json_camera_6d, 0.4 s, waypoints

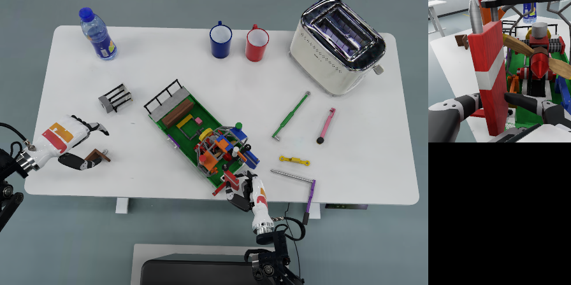R 41 105 927, -81 -41 41, 56 -74 36, 9, tips -8 116 202, -9 150 204, -16 119 145, -37 123 145, -55 128 144. L -290 10 832, 55 28 79, 39 -92 5, 64, tips -16 103 186, -13 193 188, 1 134 131, 21 141 129, 39 150 128. Camera 1023, 0 -29 -96
{"right": {"position": [0.041, 0.105, 0.927], "rotation": [-0.156, -0.526, -0.836, 0.564, -0.742, 0.362], "gripper": 0.009, "thumb": [-0.008, 0.116, 0.202], "index": [-0.009, 0.150, 0.204], "middle": [-0.016, 0.119, 0.145], "ring": [-0.037, 0.123, 0.145], "little": [-0.055, 0.128, 0.144]}, "left": {"position": [-0.290, 0.010, 0.832], "rotation": [-0.738, -0.282, 0.613, 0.392, -0.919, 0.049], "gripper": 0.064, "thumb": [-0.016, 0.103, 0.186], "index": [-0.013, 0.193, 0.188], "middle": [0.001, 0.134, 0.131], "ring": [0.021, 0.141, 0.129], "little": [0.039, 0.150, 0.128]}}

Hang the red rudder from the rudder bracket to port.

{"right": {"position": [0.036, 0.096, 0.925], "rotation": [-0.101, -0.463, -0.881, 0.561, -0.757, 0.334], "gripper": 0.000, "thumb": [-0.008, 0.116, 0.202], "index": [-0.009, 0.150, 0.204], "middle": [-0.016, 0.119, 0.145], "ring": [-0.037, 0.123, 0.145], "little": [-0.055, 0.128, 0.144]}, "left": {"position": [-0.289, 0.010, 0.833], "rotation": [-0.737, -0.283, 0.613, 0.392, -0.919, 0.047], "gripper": 0.068, "thumb": [-0.016, 0.104, 0.186], "index": [-0.013, 0.192, 0.188], "middle": [0.001, 0.134, 0.131], "ring": [0.021, 0.141, 0.129], "little": [0.039, 0.150, 0.128]}}
